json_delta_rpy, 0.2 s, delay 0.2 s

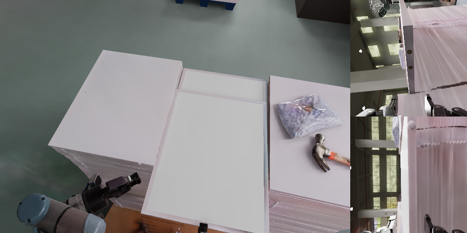R 245 -53 24, 99 8 -9, -9 -1 -100, 44. L 351 189 19, 65 -76 0, 7 6 -100, 44. Camera 132 10 768, 55 12 -83, 21 -98 0

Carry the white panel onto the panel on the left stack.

{"right": {"position": {"x": -3.9, "y": 1.5, "z": 2.8}, "rotation": {"roll": 1.1, "pitch": 7.1, "yaw": 2.1}, "grip": 0.50}, "left": {"grip": 0.50}}
